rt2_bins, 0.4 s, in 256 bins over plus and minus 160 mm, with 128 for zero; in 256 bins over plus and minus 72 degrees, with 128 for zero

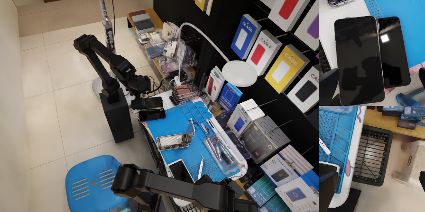R 242 -412 181, 38 11 -92, 26 -96 0, 86. L 147 158 112, 41 -13 -91, -32 -95 -1, 86. Camera -18 -472 975, 21 54 -82, 94 -35 1

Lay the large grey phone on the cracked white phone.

0 128 128 128 128 128 128 0 127 144 130 128 127 138 0
